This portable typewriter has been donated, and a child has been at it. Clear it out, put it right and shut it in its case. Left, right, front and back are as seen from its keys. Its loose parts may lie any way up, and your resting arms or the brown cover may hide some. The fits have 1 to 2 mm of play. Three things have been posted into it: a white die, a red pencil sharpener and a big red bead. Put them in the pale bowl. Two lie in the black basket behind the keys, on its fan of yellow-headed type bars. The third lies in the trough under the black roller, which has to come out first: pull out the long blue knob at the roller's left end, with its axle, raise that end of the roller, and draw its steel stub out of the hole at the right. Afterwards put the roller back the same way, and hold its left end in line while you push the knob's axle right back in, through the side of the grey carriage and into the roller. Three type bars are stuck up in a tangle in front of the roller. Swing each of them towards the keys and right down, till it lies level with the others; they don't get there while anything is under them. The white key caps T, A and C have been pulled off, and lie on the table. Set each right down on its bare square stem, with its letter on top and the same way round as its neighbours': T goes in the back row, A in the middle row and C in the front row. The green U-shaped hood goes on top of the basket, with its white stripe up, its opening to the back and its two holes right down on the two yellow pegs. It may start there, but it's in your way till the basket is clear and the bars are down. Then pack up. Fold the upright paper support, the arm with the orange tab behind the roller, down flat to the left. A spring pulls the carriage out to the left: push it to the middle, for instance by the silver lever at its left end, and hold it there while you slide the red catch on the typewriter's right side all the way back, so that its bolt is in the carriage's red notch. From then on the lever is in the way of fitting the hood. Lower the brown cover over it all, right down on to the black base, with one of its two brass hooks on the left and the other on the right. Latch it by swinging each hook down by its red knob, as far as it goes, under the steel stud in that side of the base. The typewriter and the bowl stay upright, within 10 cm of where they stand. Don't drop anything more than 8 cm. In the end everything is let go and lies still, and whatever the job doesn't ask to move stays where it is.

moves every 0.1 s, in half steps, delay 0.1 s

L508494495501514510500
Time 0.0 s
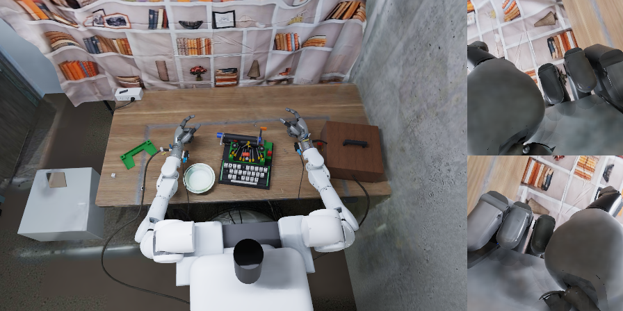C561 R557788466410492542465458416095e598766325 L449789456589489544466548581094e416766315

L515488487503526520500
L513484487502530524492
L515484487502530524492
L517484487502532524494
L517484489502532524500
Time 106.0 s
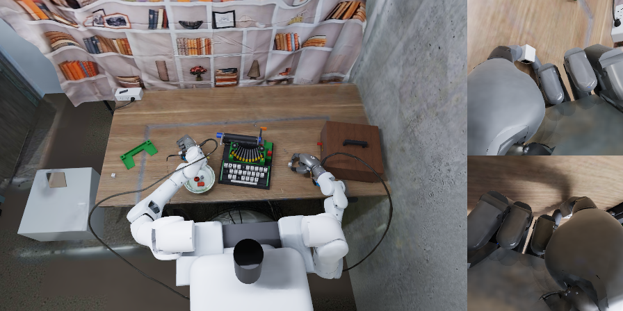C561 R569827418453587512474499404018e582775290 L423826434424565493491500600018e410758327

R500498504502500500509 L502502498500500500509
hold
hold
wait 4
R498476500498500498500 L502472500500500496500
R498450500498500496500 L502446500500500494500
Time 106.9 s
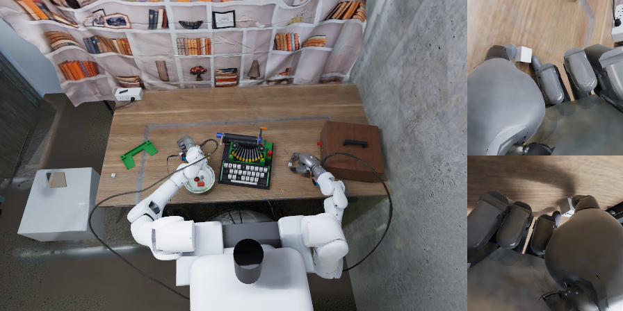C561 R570826418453588511474498404025e581775290 L424826433425565493491501600025e409758326

R490448499499500484500 L500444502505500482500
R488466495496500474500 L500460500506500470500
R474476492492498469500 L496474494504500464500
R472478496492498467500 L496478494505500462500
R470480496494498470500 L494480494507498462500
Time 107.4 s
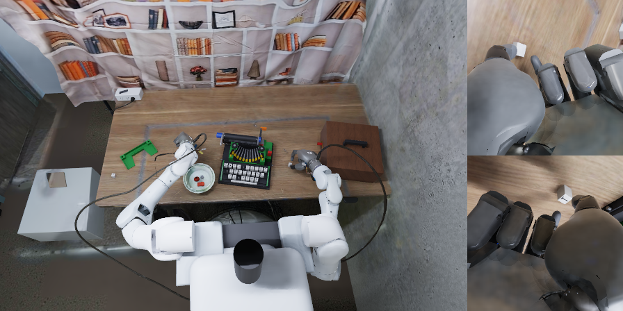C561 R568819417476597506473499404025e579775289 L426818431445583495492501600025e401753321

R468480496494498470500 L492482495506498464500
R470482496492498467500 L492484493505498462500
R466480498492498469500 L492484493505498462500
R464480498492498469500 L490484493504498464500
R466482498492498469500e498504528 L488486493504498464500
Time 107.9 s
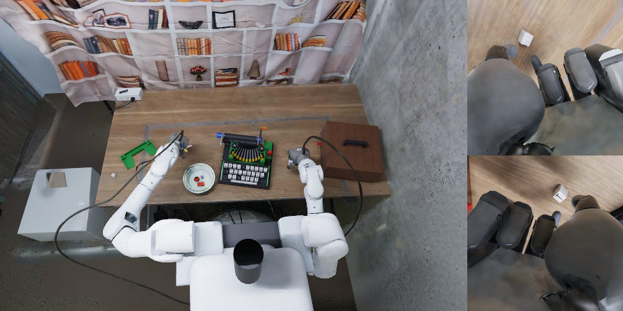C561 R564816415506600497472499404025e575776292 L427814429477597498492500600025e395749312

R464482498494496470500e496504532 L489486491504498464500
R464484496492496469500 L489486491504498464500
R468490496495496484500 L488492495501498480500
R480494503 L486498499
L496498500
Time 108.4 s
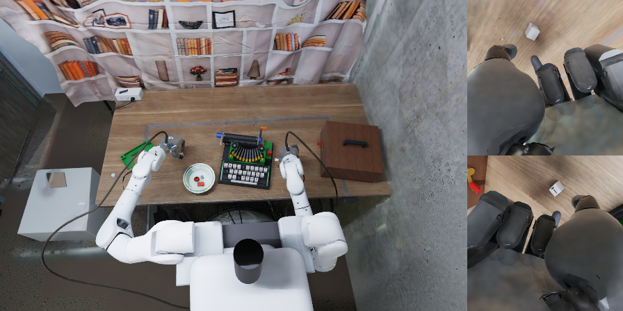C561 R559813414526596493474500403025e574777298 L426812428500600500491500600025e392747306

hold
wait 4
R523516510502500506500 L498506506503500486500
R547532521503498512500 L495516512504498474500
R561538518501500510500 L485522509502494476500
R547542509 L487524511502494472500
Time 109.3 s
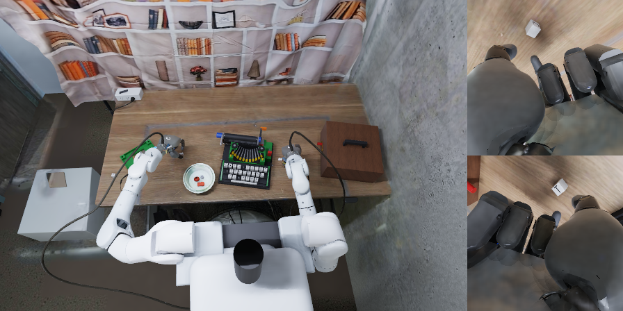C561 R564817418519598495475500403025e577776297 L426814429513599502490500599025e393748307

R528548504500502504500 L489522515504494466500
R510544497 L483528515502494464500
R506534494 L485530513503494462500
R500518498 L487534513502494468500
R500510498 L489536511502496476500
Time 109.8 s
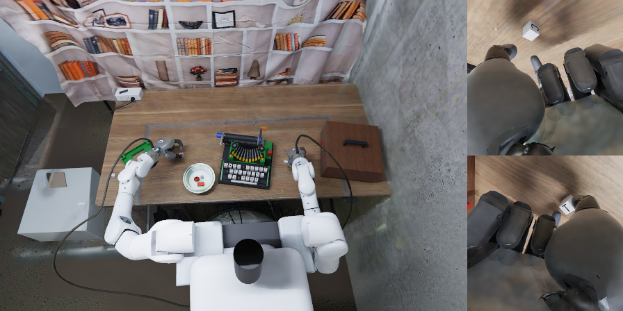C561 R568825418517598495474500403025e578776296 L424820432543590507486499599025e397752312

R498504498 L493528508501498484500
R498502498500500500482 L496522506501498492500
R498502498500500500482 L500520504
R498502500500500500494 L502518500
L502516500
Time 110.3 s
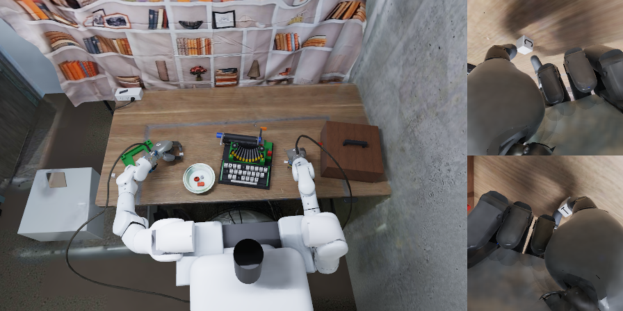C561 R568825418517598495474500403014e578776296 L423825433550586508485499599025e401754319

L502516500
L504512500
L504510500
L504508500
L504506500500500500483
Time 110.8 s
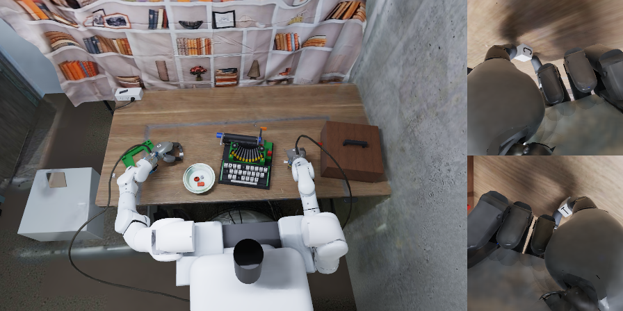C561 R568825418517598495474500403014e578776296 L422828434550586508485499599025e402754321

L504504500500500500483
L502502500500500500494
hold
L502502498
L502502498
hold
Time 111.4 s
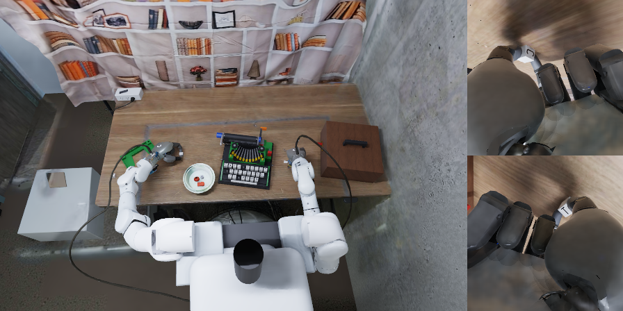C561 R568825418517598495474500403014e579776296 L423828434550586509484499599014e402754320

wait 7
R496470498500496500500 L500480500498500506500
R494440498500494500500 L500458500497498510500
R486422503504482500500 L502458502499494520500
R479424507506472500500 L504472504496490530500
R478432502506466498500 L510484499494490534500
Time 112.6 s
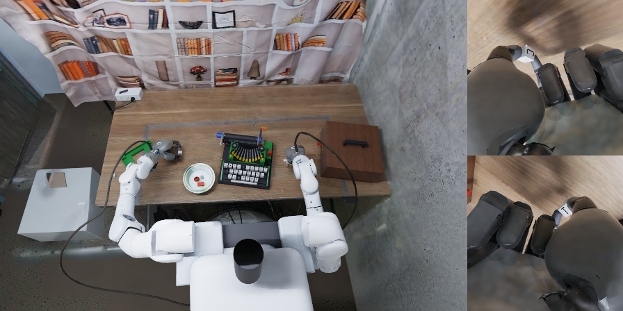C561 R563815417516599496487498401014e583775298 L422823434536593507479501598014e399754312

R476432502506466498500 L512484501494492534500
R476434502506464498500 L512486503494490534500
R474434504506464498500e560476536 L512486505494490536500
R474436504504466498500e563472540 L516490503492490534500
R470440502504464498500 L518490505490490533500
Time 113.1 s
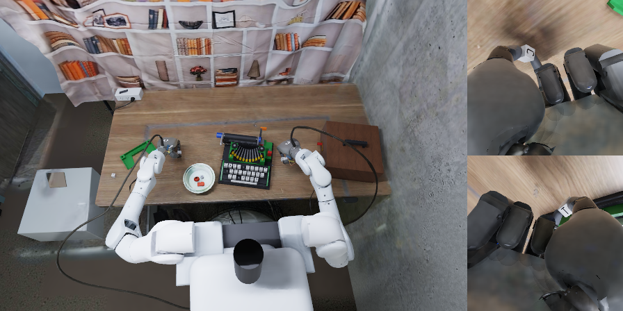C561 R554801415515599503519500402014e595770305 L421822433503600500468501595014e398754309

R466448502506462498500 L518488507490490533500
R466454502506464498500 L520488507490492531500
R462466501504464500500e545464545 L520492507488492531500
R454478501504464500500e545460547 L517494509486490531500
R450492497502464498500 L517494509486490531500
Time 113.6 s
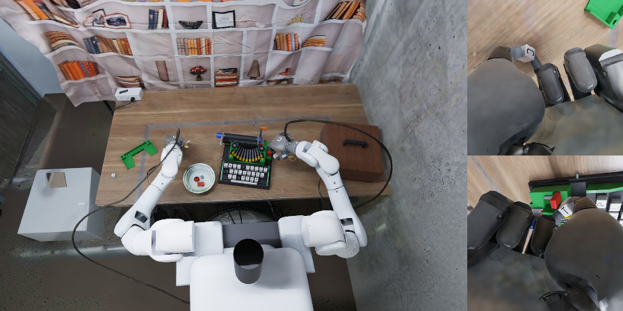C561 R543792414512599511550503414014e604764316 L422821433473595487458501591014e404756319

R440496494502462500500 L513494509486490533500
R440496496502462500500 L511496509484490533500
R442496496502462500500 L511496509482490531500
R442500494502462502500e502476558 L507496511482490531500
R444506494502462502500e496478558 L505494510482490531500
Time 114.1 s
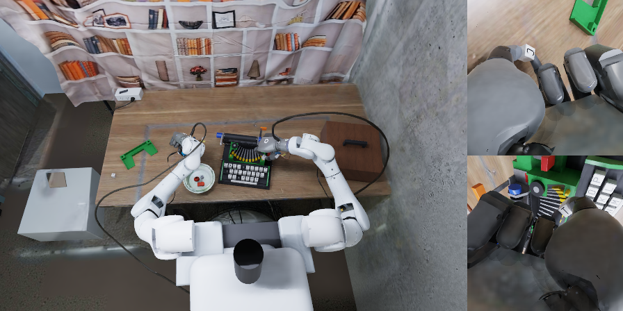C561 R528792412506599515576505435014e605759329 L423821434449580469449501586014e417757335

R446516494502462500500 L503500508482490531500
R442518494502462502500 L503502510482490529500
R444522494500462502500 L501518508489494517500
R446526496500462500500 L502532502496496506500
R446528496502464500500 L492524499
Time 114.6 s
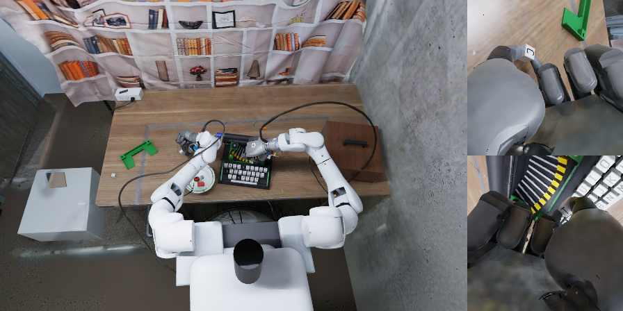C561 R514799410500599516593506465014e600755343 L424824435437565457443500582014e431757345

R444526494500464502500 L498512502
R466512498500478502500e485474543 L500502504500500500517
R490498503500494500500e509478521 L500500502500500500517
R506498504 L500498504500500500508
R498496498 L500498504
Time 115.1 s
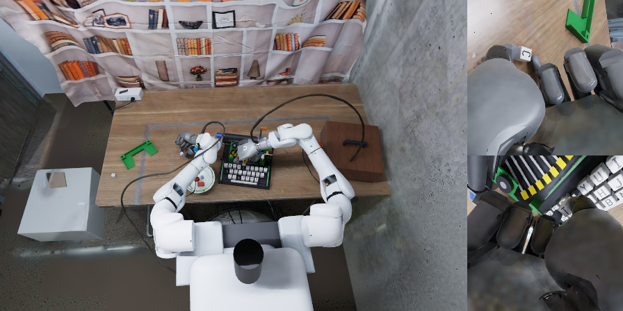C561 R507802409497599516598506479014e594752352 L424826434437564456443500582025e432757346

R500496500 L502496504
R500496502 L502498502
R500496502
hold
L500476500500504498500
L500452498500508498500
L496456498504518494500
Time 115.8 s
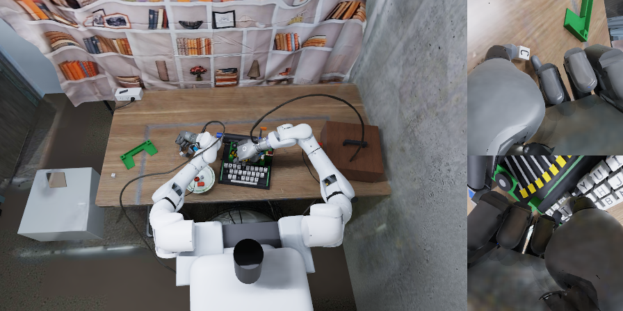C561 R507802409497599516598506480014e595752352 L424820435435564459446500584025e428757343

Re522478507 L499480490505526488500e431508451
Re525474510 L491492485505532490500
L495490488505534490500
R496502494 L497494486505534488500
L493492487505534490500
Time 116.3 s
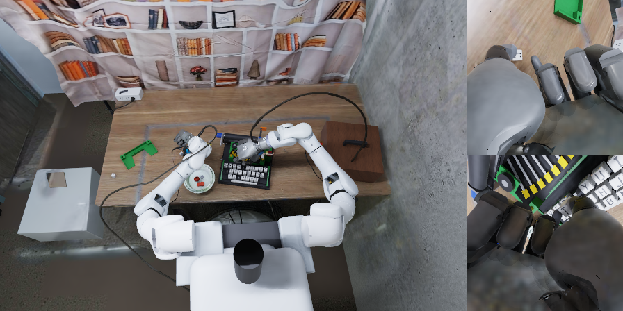C561 R507802409497599516598506480014e597749353 L424818433434573479471501596025e413757332

Re520478507 L493494487503536490500
Re521474509 L493494487503536490500
L489492489503534490500
L489492489501534490500
L489492489501534490500
